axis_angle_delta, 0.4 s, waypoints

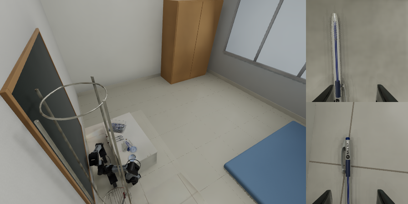R 250 -299 75, 55 15 -82, 5 -99 -14, 39. L -20 -14 65, 31 -17 -94, -30 -95 8, 36. Camera -22 -1112 1944, 42 67 -61, 84 -54 0

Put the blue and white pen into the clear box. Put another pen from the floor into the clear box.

right position: -0.1 1.7 -6.0; rotation: 0.42 0.88 0.22 3.3; gripper: 3.8
left position: 2.0 1.6 -5.0; rotation: 0.89 -0.38 0.26 4.1; gripper: 3.7
